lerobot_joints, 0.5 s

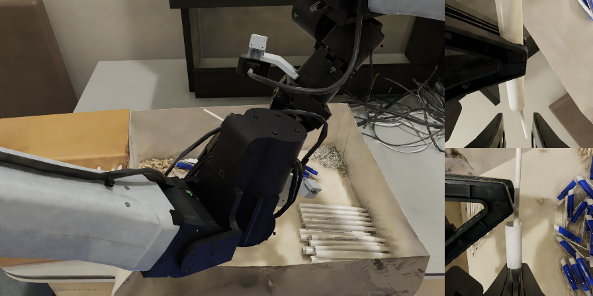R joints 19 122 109 -74 -41 -50, 362 -89 144, -18 63 -76, 91 -20 -38, 8. L joints -61 116 71 25 -59 107, 366 -40 166, 98 -2 -18, -14 57 -81, 23. Camera -34 -11 492, 74 -3 -67, -7 -100 -3
{"right_j1.pos": 19.4, "right_j2.pos": 121.8, "right_j3.pos": 109.0, "right_j4.pos": -74.0, "right_j5.pos": -40.5, "right_j6.pos": -49.8, "right_grip.pos": 8, "left_j1.pos": -61.4, "left_j2.pos": 115.9, "left_j3.pos": 71.1, "left_j4.pos": 24.6, "left_j5.pos": -59.0, "left_j6.pos": 107.0, "left_grip.pos": 23}

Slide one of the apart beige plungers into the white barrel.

{"right_j1.pos": 16.0, "right_j2.pos": 123.5, "right_j3.pos": 109.6, "right_j4.pos": -74.4, "right_j5.pos": -45.4, "right_j6.pos": -56.0, "right_grip.pos": 0, "left_j1.pos": -62.5, "left_j2.pos": 106.2, "left_j3.pos": 69.2, "left_j4.pos": -0.9, "left_j5.pos": -50.9, "left_j6.pos": 86.9, "left_grip.pos": 24}
